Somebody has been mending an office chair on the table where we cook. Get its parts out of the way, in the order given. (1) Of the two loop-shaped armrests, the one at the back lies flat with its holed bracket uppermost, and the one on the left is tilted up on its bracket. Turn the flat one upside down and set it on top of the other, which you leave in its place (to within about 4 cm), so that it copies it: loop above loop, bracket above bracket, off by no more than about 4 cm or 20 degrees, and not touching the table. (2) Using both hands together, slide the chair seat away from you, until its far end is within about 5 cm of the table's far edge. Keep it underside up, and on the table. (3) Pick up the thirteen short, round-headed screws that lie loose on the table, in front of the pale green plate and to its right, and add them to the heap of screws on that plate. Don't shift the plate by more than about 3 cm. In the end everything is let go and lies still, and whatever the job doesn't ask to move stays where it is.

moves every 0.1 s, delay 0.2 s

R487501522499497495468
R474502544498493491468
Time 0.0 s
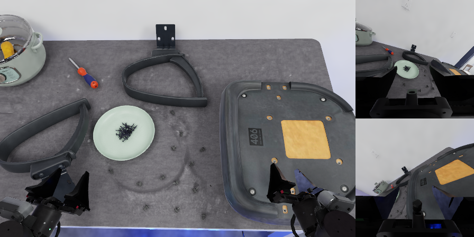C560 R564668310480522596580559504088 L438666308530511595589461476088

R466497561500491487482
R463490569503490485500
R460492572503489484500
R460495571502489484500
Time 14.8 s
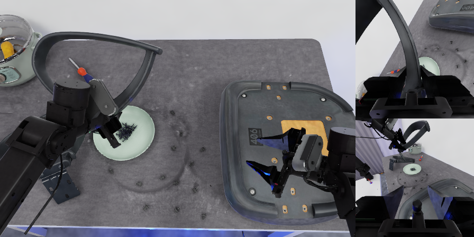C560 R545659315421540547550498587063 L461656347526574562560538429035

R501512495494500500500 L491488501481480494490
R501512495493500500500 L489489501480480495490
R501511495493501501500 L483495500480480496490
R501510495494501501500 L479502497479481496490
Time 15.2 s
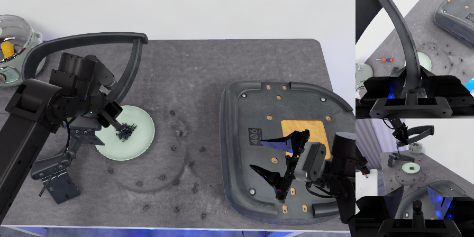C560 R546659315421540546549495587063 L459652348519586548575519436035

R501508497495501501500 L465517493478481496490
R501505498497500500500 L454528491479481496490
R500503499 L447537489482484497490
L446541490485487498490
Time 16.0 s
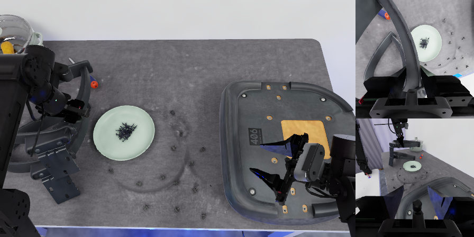C560 R546662314421542545549500587063 L426674346515598512594490468035

L493506495497499499490
L500500495
L502499495
L502499494
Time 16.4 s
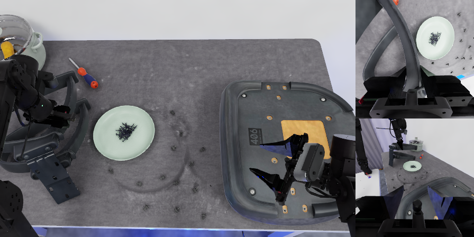C560 R546662314421542545549500587063 L419679346515598509595488471035

L502499494
L501499494
L501499495
L501499496
L500498498
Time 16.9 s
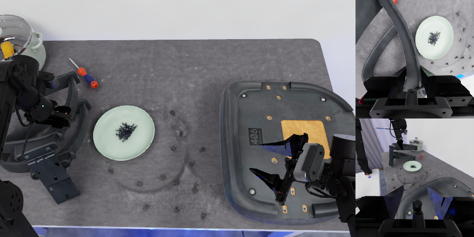C560 R546662314421542545549500587063 L420680345516598508595487471035

L500498499
hold
hold
hold
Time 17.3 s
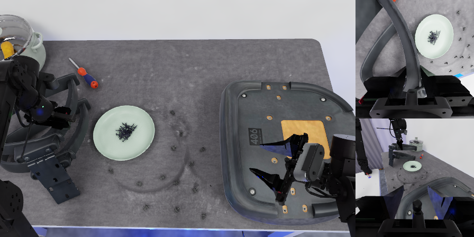C560 R546662314421542545549500587063 L420680344516598507595487472035

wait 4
L500515497495500501490
L500529493489500501490
L500533493490500501490
L501529493493500500490
L501520496
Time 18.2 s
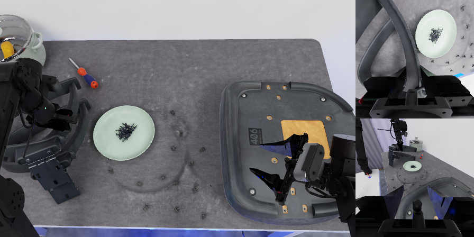C560 R546662314421542545549500587063 L420686343515599499595485473035

L501518497
L501511498499500501528
L500504498499500500528
L500502498499499499522
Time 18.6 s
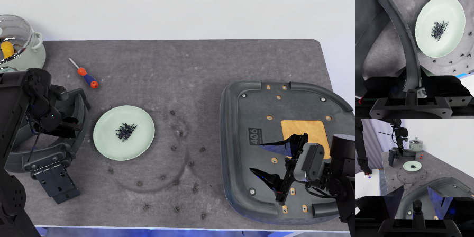C560 R546662314421542545549500587063 L420691342513599499595487472048

L504507496497499497505
L504508496497499497500
L504508496497500497500
L504506498498500497500
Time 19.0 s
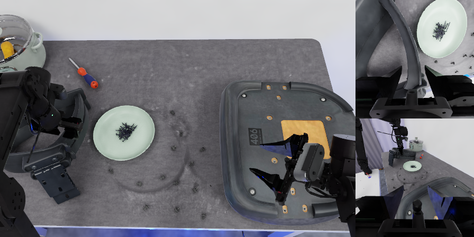C560 R546662314421542545549500587063 L420691342512599499595488473062

L503505498
L502504499
L501502500
hold
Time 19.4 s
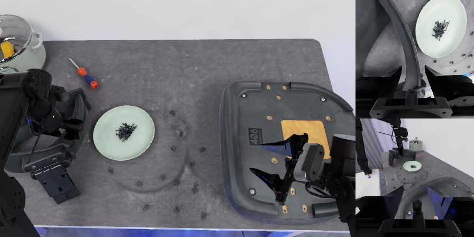C560 R546662314421542545549500587063 L421692341514599498595486473062

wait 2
L497480500501500500500
L494461500502500500500
L499449494507498501500
L506448486511497502500
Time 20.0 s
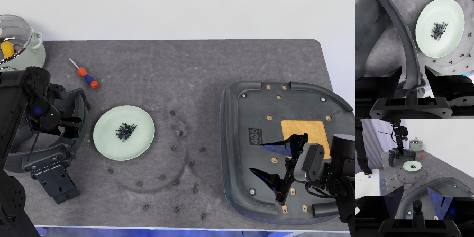C560 R546662314421542545549500587063 L419685343514599501595486474062

L525454474513492504500
L541463465513487505500
L549470460512483504500
L547470462512481504500
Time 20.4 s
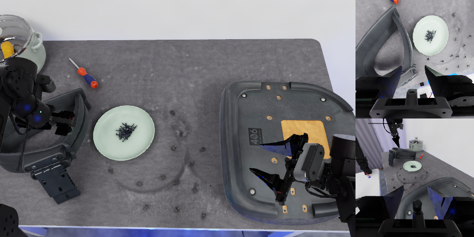C560 R546662314421542545549500587063 L431667331509598518598494481062

L532477473510484504500
L518486482506487503500
L504494492503492503500
L498497497502496502500
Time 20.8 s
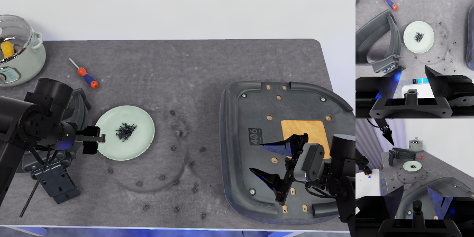C560 R546662314421542545549500587063 L444660321503596529600498496062

L496498500502498502500
L497498500
L497497500
L497497501
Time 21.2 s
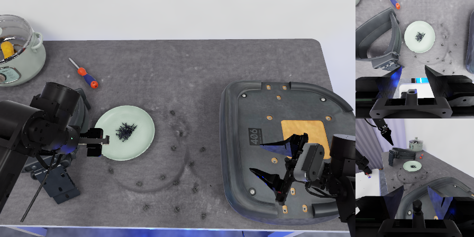C560 R546662314421542545549500587063 L444660321502596529600499498062

L498498501
hold
hold
hold
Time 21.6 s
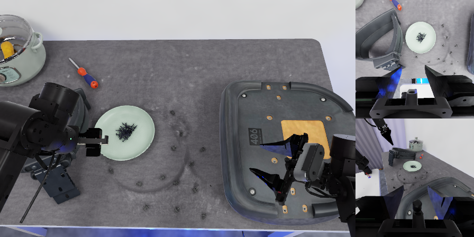C560 R546662314421542545549500587063 L443659321500595530600500498062

hold
R515505492492510500460 L522505492500501496460
R530511484485520500460 L544511485500503493460
R541518476478528501460 L562515480499504489460
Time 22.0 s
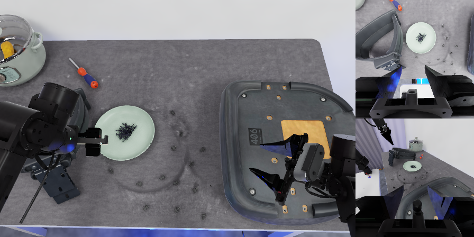C560 R547662313423543547552501585049 L445660320501595531600500498048

R545521473474532502471 L568516479499503488471
R546522471473533502484 L571516477500503487485
R546523470473532502500 L571516477500502487500
R546523469474532501500 L571516478499502487500
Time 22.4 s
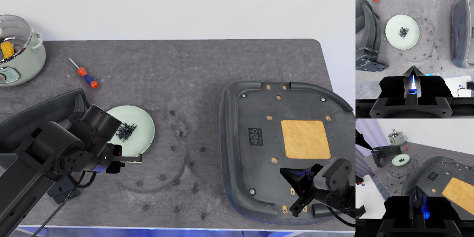C560 R568669303448560561584524549000 L474667309517594529598485489000

R546523469475532501500 L571517479499502487500
R546523469475532501500 L571517478499503487500
R545524469475532501500 L572516478499503487500
R545524469476532501500 L573516478499503488500
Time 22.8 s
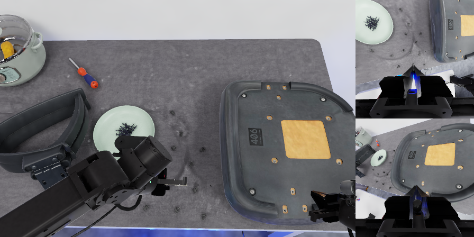C560 R586677292473579556595532500000 L501673299533590527594470484000

R546524469476532501500 L572516478499503488500
R534517477482524501500 L572515479500503488500
R523511485488517500500 L572514479501503487500
R510504493495509500500 L572514479501503488500
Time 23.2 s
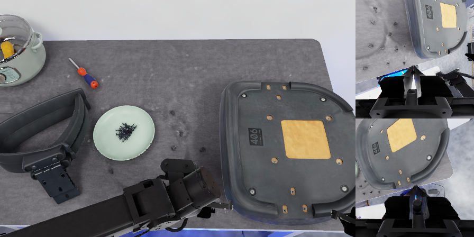C560 R600685283488591540587529461000 L525679290546586524589458480000

R504502497498504500500 L572514479500503488500
L554511486500503491500
L535508492500502494500
L516503498501500497500
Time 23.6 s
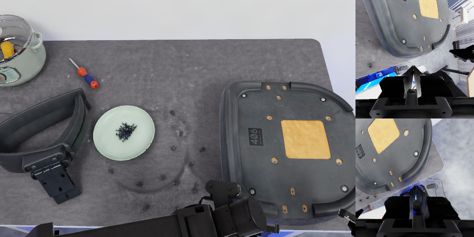C560 R603686281491593537585526454000 L550685281558579521581447475000

L507502499
L502502501
L501503501
L501503502
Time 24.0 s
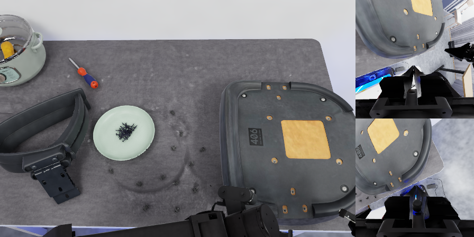C560 R603686281491593537584526453000 L554685280561577521579444475000

L501503502
L501503502
L500502501
hold
hold
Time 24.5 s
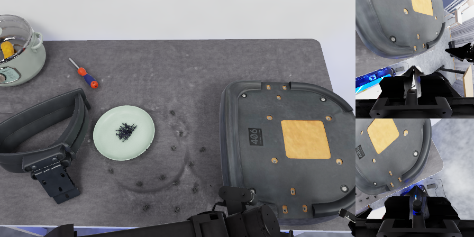C560 R603686281491593536584526453000 L554686280560577521579444475000

R499520499 L500521500
R500540499 L501541500
R502552501 L501556501
R506555503 L503557501
R506536514502500497500 L503535512
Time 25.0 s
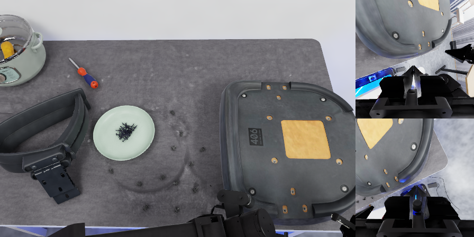C560 R601699280489593535583528452000 L553700280559578521580446475000

R506515524502499497500 L503514521
R505503534502500498500 L503499530
R503500536 L502499531
R504498542 L499499544
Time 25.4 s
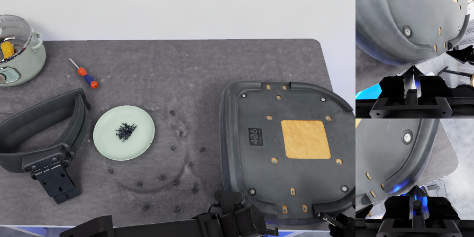C560 R601710287489593535585527454000 L554709285560577519579444475000

R500496551505501500500 L497498554503497500500
R500495553505501500500 L496498557504497500500
R500496552504501500500 L496499555503498500500
R500497551504501500500 L496500553503498501500
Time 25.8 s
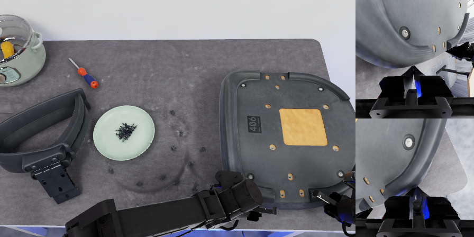C560 R602710303491594533585525453000 L555709302561577518579443475000

R500497551504501500500 L496500553503498501500
R500496552504501500500 L496499552503499501500
R500496553504500499500 L495500552
R501495554504500499500 L494500551
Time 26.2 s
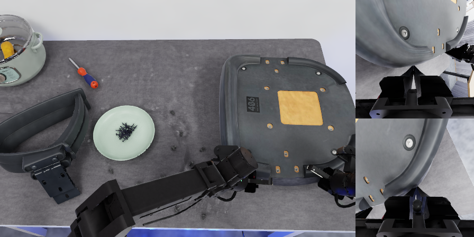C560 R602710320490594533584525452000 L556708320562577519578443475000

R501496553504500499500 L494501550
R501496547504500499500 L494502544
R500496542504500499500 L493503539
R501497530503500499500 L494503527
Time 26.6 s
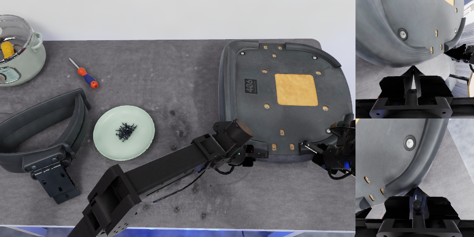C560 R602710335490594533584526453000 L556708335562576519578443475000

R501498520503500499500 L495503517
R501499512 L496503509
R501499509 L496503506
R501498509503499499500 L496503506
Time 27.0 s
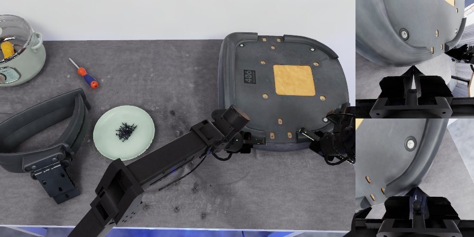C560 R602709341491594534584526452000 L555708341561577519578443475000

R501498509503499499500 L497503506
R501498509503499499500 L497503506
R501498508503500499500 L496503505
R501498507 L497503504
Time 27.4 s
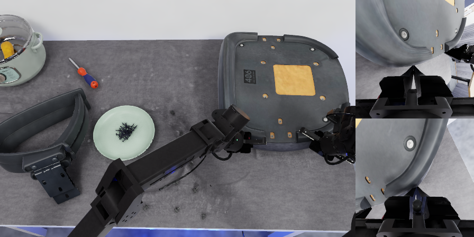C560 R602710341491594534584526452000 L555708342562576519578443475000

R501498505 L498503503
R500499503
R500499502
hold
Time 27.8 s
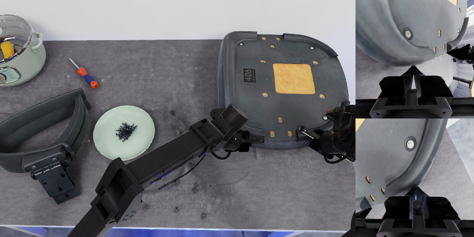C560 R603709342491593535584526453000 L554709343560577520579444475000

hold
R496493479501498500500 L491495484501501501500
R493488457502497500500 L480491469501502502500
R483481449506485500540 L473486477502511510534
R475480453510474499540 L472484493504520518534
R467476460514464498540 L461494502504525527524
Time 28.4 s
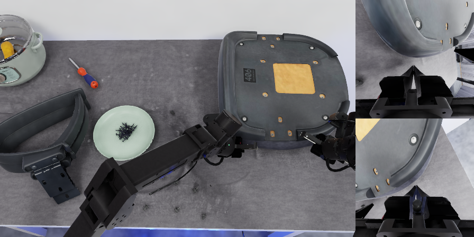C560 R600703334490590543587529461011 L547707337556580521582450471010

R464475463516461498540 L454503505503527532506
R462475464517459498540 L450508501505527531500
R461475463517459498528 L446509496507526527500
R460475463517459498511 L458505495503519520500
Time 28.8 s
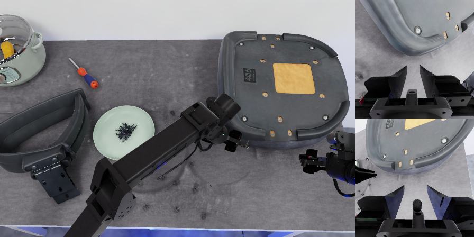C560 R587689323467575557595526520081 L529706343527595516579487440034

R460475462518459499500 L472499495497512515500
R460473463518459499500 L487498492495506508500
R460471463519459499500 L493504488494503505500
R469479469513469500500 L500502490496502501500
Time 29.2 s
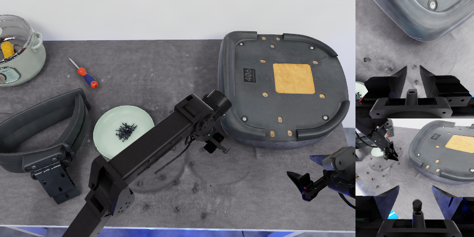C560 R574677313442562553572508569087 L519706344513598515571502429034

R477487475507479502500 L502500492497501500500
R486495483501489502500 L502500492497501499500
R491498487497496503500 L502500492497501499500
R494500490495499504500 L502499493
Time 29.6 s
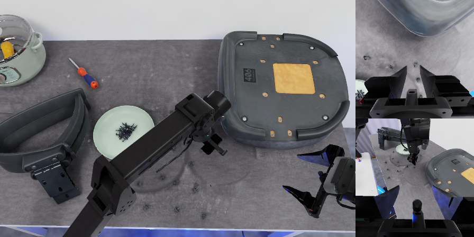C560 R568672309432557546552494585087 L519707344512598514570502429034

R494501490495500504500 L502497496
R494501490495500504500 L502497498
R494501490495500504500 L501498499
R496502492495500503500
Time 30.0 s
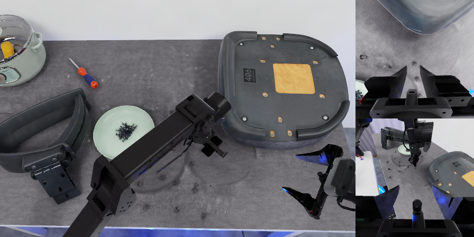C560 R568672308431557545552495585087 L519707342512598512570500428034

R498501495497500502500
R499501498
hold
hold
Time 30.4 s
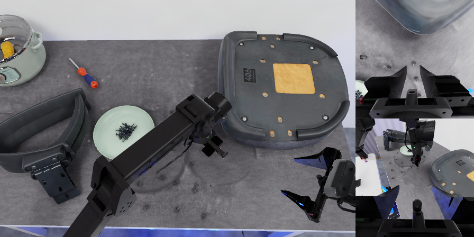C560 R567672306430557543552499586087 L519706342513598512570500428034

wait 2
L501515501
L502530503
L503527504
L503517504
L502509503501500499466
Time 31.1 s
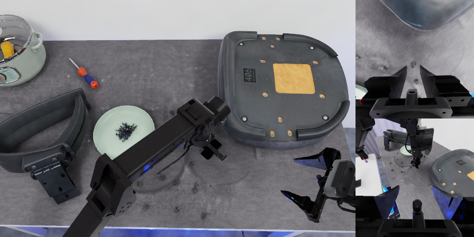C560 R567672306430557543552500586087 L519714342512599512570500428034

L501504502500500500466
L501501502500500500481
L500501501500500500488
L495485500499500501488
